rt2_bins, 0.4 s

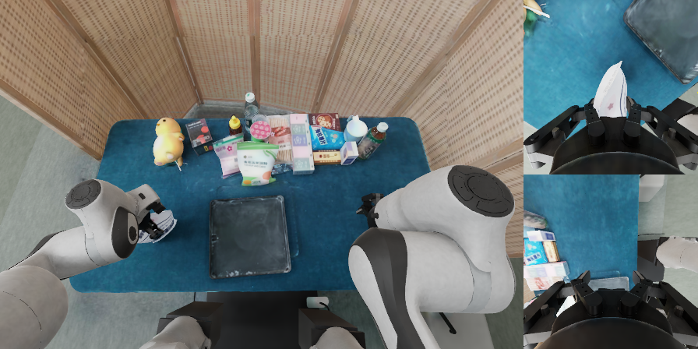R 332 -237 314, 1 0 -100, -100 -1 -1, 85. L 341 374 120, -2 -2 -100, -66 -75 2, 53. Camera 227 12 890, 39 2 -92, 6 -100 1

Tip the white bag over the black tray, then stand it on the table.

0 128 128 128 128 128 128 0 128 128 128 126 128 127 216
